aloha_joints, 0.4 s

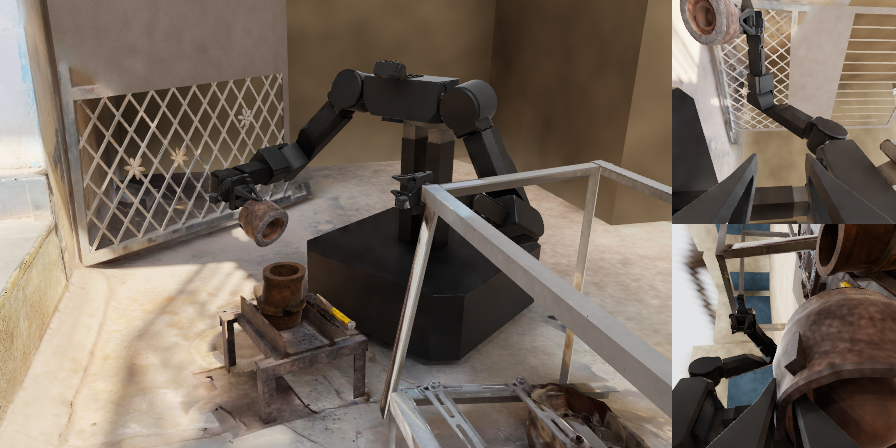R joints -15 42 13 -82 -125 0 89, 486 -255 441, -6 99 -15, 2 -15 -99, 11. L joints -6 -26 9 126 125 30 -79, 351 138 541, -2 -100 6, 1 6 100, 37. Torso joints 303. Base. Camera 1591 1044 989, -70 -63 -34, -67 74 0
[-0.107, -0.451, 0.158, 2.208, 2.187, 0.528, -1.384, 0.37, -0.254, 0.740, 0.218, -1.435, -2.183, 0.007, 1.562, 0.11, 0.303, 0.000, 0.000, 0.000]

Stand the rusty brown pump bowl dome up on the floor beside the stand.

[-0.116, -0.454, 0.166, 2.211, 2.189, 0.525, -1.388, 0.38, -0.370, 0.818, 0.428, -1.221, -2.183, 0.188, 1.563, 0.00, 0.303, 0.000, 0.000, 0.000]
